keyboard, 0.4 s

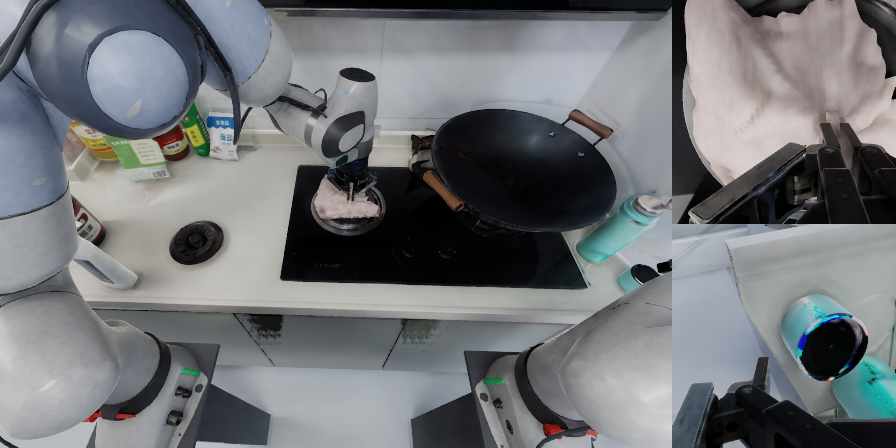R 722 607 304, -27 94 22, -94 -30 14, 88. L 34 643 569, -1 100 1, 99 1 -15, 9. Camera 687, -1 81 59, 100 1 0

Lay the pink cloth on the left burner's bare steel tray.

L> a1 z42
